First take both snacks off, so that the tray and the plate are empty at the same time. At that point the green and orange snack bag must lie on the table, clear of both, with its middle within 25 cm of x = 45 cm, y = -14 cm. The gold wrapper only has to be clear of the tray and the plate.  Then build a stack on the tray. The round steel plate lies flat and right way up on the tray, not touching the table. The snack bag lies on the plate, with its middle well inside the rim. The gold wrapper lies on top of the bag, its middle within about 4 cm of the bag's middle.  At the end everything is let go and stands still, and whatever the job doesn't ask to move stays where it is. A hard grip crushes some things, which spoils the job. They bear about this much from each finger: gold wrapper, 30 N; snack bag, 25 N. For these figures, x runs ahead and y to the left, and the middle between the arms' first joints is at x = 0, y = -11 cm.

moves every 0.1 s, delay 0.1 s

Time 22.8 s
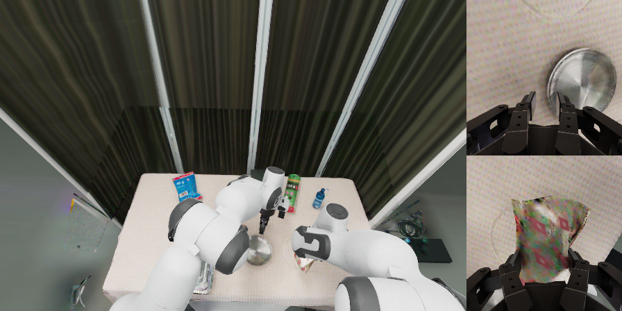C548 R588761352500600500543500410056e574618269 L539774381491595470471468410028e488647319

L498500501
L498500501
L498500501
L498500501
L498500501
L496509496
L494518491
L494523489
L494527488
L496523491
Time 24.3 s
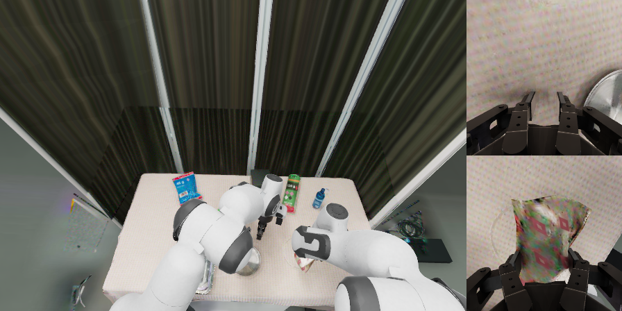C548 R588761352500600500543500410056e574618269 L537784379489594469471467410028e491651320

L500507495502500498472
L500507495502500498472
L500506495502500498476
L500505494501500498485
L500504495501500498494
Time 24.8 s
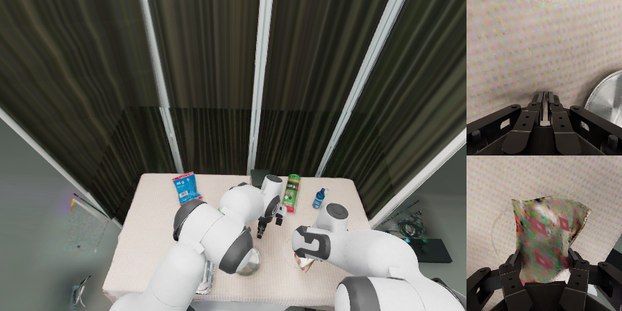C548 R588761352500600500543500410056e574618269 L537785378489594469471467410003e491651320

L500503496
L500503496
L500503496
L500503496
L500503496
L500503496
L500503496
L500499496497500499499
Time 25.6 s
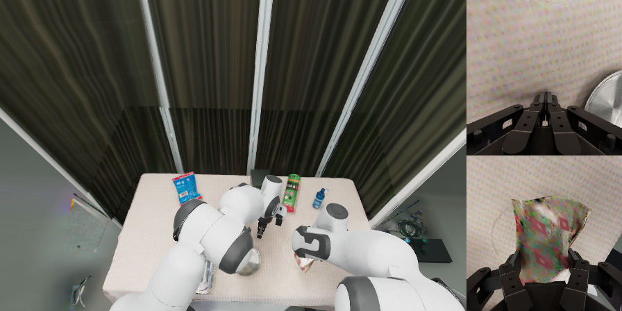C548 R588761352500600500543500410056e574618269 L537785378489595470471468410001e491651320

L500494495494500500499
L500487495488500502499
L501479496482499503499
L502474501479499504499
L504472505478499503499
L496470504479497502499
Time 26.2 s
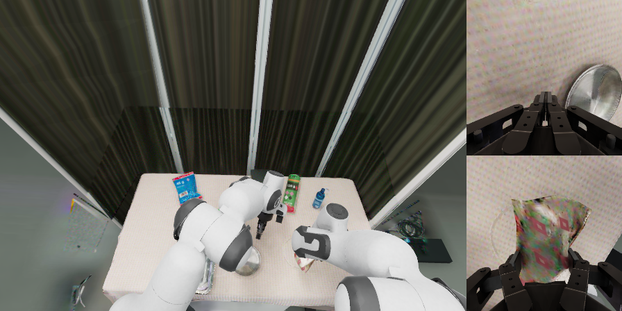C548 R588761352500600500543500410056e574618269 L535779375483588456474453416001e490653322

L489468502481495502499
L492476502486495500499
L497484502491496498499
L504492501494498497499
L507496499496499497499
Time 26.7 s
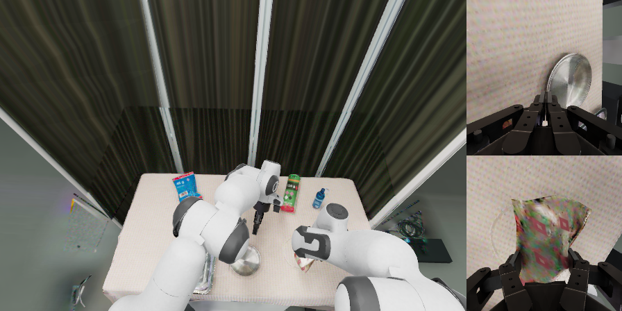C548 R588761352500600500543500410056e574618269 L530770376481579442480439423001e489657327

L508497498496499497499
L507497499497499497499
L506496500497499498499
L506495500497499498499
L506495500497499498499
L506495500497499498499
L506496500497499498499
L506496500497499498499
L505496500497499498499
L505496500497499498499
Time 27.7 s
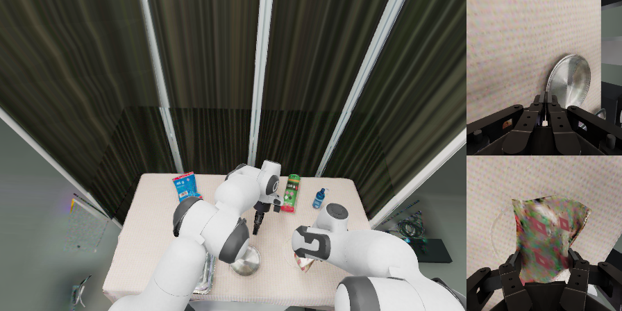C548 R588761352500600500543500410056e574618269 L531771376481579441479438424001e489657327

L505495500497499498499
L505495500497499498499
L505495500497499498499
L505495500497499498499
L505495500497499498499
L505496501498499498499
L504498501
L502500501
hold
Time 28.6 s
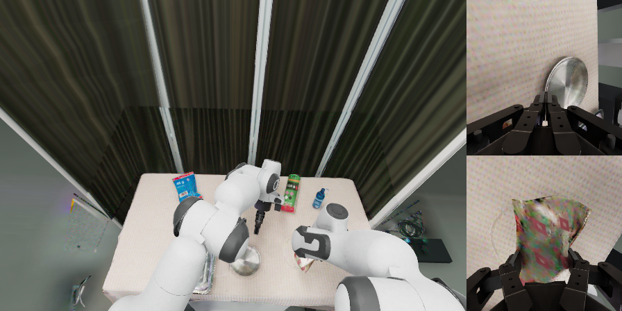C548 R588761352500600500543500410056e574618269 L532769376482578440479437425001e489658328

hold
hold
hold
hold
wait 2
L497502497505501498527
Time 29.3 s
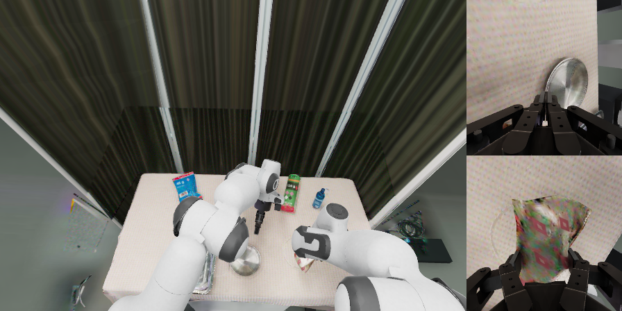C548 R588761352500600500543500410056e574618269 L532770376482578439479437425001e488658328

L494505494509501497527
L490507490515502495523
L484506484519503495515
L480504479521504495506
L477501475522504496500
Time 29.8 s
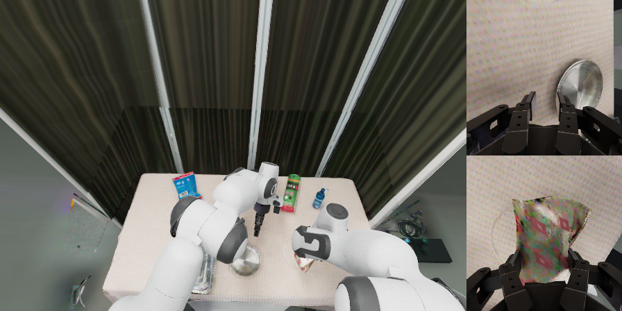C548 R588761352500600500543500410056e574618269 L532774377487585449477447418028e487653325

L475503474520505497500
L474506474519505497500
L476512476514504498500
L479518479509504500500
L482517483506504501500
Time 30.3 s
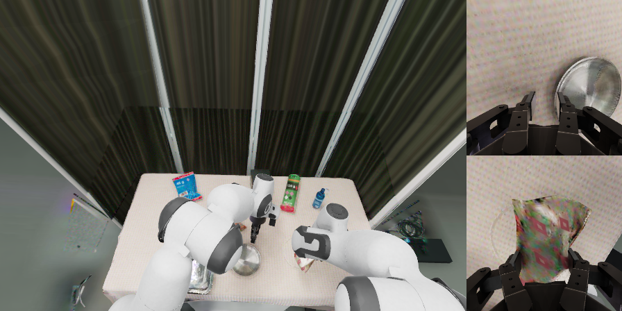C548 R588761352500600500543500410056e574618269 L529779371492594466474465410028e484643317

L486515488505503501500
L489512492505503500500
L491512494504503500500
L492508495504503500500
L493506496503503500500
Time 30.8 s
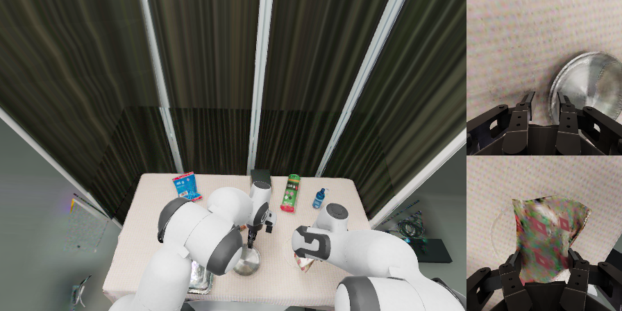C548 R588761352500600500543500410056e574618269 L526783368492594467474466410028e484642316

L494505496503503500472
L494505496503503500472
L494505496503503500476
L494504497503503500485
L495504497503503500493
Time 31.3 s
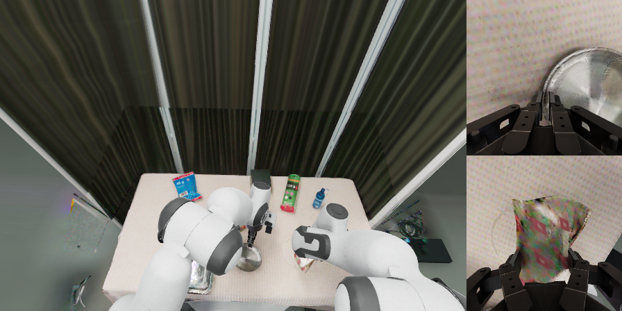C548 R588761352500600500543500410056e574618269 L526784368492594468473466410007e484642316

L495504497503503501493
L495504497503503501493
L495504497503503501493
L495504497503503501493
L495504497503502501493
L495504497503502501493
L495500497500502502493
L494496497496502503493
L494488496490502504493
L494481496484502506493
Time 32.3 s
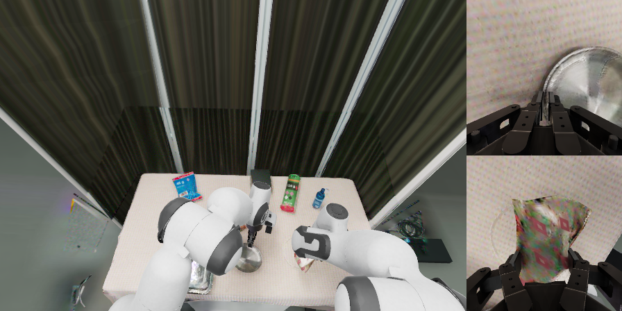C548 R588761352500600500543500410056e574618269 L525783367491594466473465411006e484642316

L495478499481502506495
L495476503480502506500
L488472505481504506500
L480469504483506505500
L482477505488505503500
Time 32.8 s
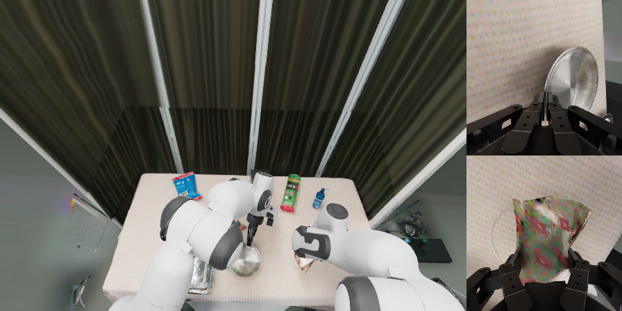C548 R588761352500600500543500410056e574618269 L523774365483582446475443421003e484645320

L486485505494504502500
L491493504497503502497
L494497502499503502497
L495498502499503502497
L495498502499503502497
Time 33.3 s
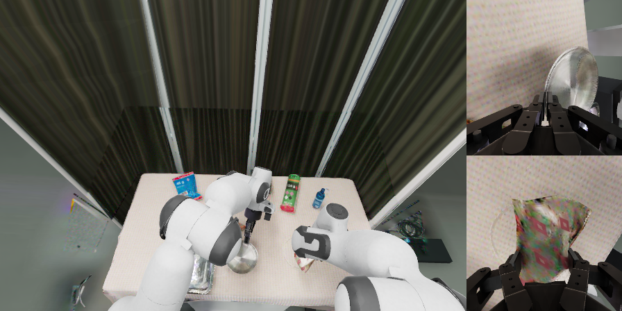C548 R588761352500600500543500410056e574618269 L520770365481578441474438426003e483647322

L496497502499503502497
L496497502500503502497
L496497503500503502497
L495497502500503502497
L495497502500503502497
L495497502500503502497
L495497502500503502497
L496497502500503502497
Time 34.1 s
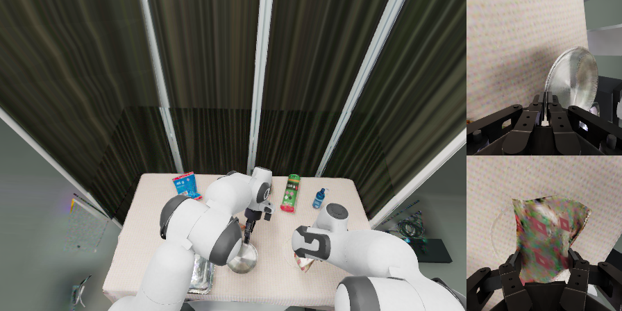C548 R588761352500600500543500410056e574618269 L520770366481578440474437427003e483647322

L497497502
L499498501
hold
hold
hold
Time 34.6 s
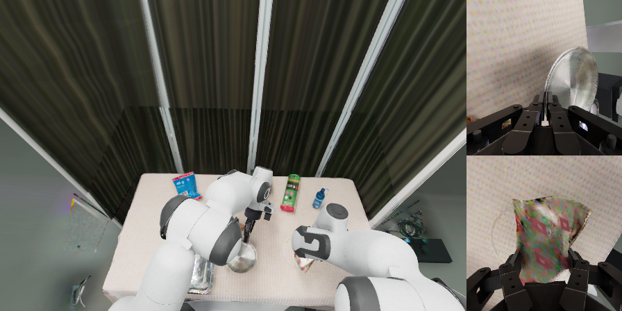C548 R588761352500600500543500410056e574618269 L519769366479578441473437427003e483647322

hold
hold
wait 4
L484499499500503500497
L469499497500507500497
L468498496500507500497
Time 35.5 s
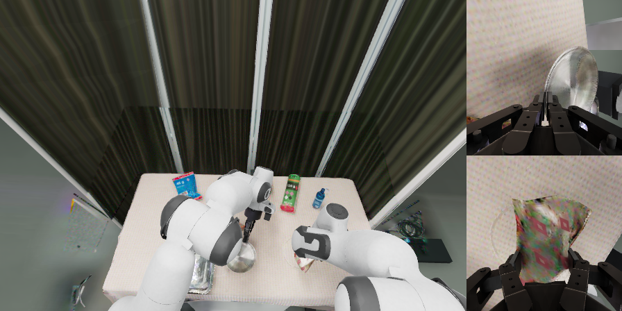C548 R588761352500600500543500410056e574618269 L518769366477578441472437428003e483647322

L460497492500507499497
L455495490500508499497
L451493488501509498497
L448492488501510498497
L447492487502511497497
